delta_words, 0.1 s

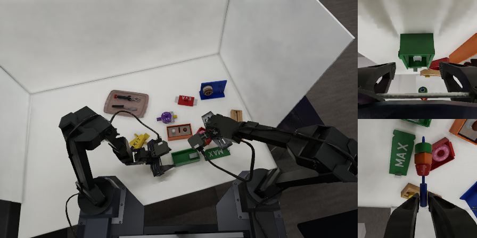R 151 790 349, 16 96 24, -49 -14 86, 10. L -44 878 275, 74 65 19, -24 -2 97, 67. Camera 942, -1 88 47, 100 1 0

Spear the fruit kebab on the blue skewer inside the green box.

R left 29 up 1 near 12 tipnear 6 cw 4 tipleft 10 close 10 L right 0 open 1
